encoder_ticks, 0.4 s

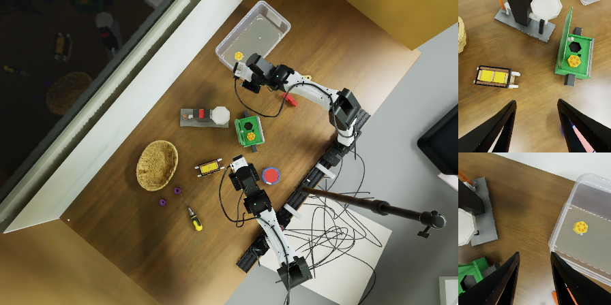R joints 5 115 93 -36 -9 -14, 505 -172 140, 50 20 -84, 37 -93 -1, 43. L joints -24 70 45 -30 0 0, 288 122 148, 52 -23 -82, -41 -91 0, 57. Camera 314 157 1424, 4 -5 -100, -77 -64 0
2104,3358,3105,1639,1947,1894,43,1770,2846,2559,1701,2043,2048,57

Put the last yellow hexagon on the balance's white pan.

2150,3217,2988,1681,1919,1855,43,1770,2846,2559,1701,2043,2048,58
